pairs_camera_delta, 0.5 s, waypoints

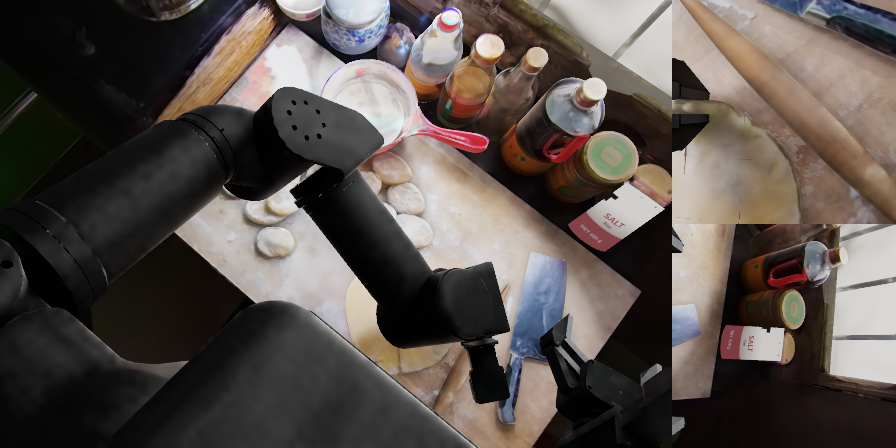R 331 137 618, 42 -58 70, 86 49 -11, 107. L 199 144 849, 11 19 98, -97 22 7, 11. Camera 898, 0 -20 -98

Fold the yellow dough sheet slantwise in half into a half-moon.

L: position x=-22 y=-7 z=-50 rotation rx=+1.3 ry=+22.0 rz=-4.1 grip=-11
